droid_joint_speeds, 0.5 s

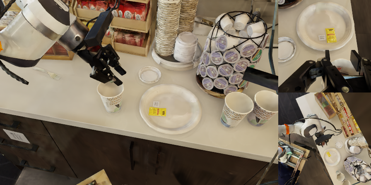R joints -24 3 -21 -132 -50 124 -58, 452 266 163, 48 -45 -75, -68 -73 0, 43. Camera 252 -195 691, 32 55 -77, 86 -51 -1

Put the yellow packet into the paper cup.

[-0.36, 0.17, -0.22, 0.14, 1.12, 0.37, -1.41, 0.51]
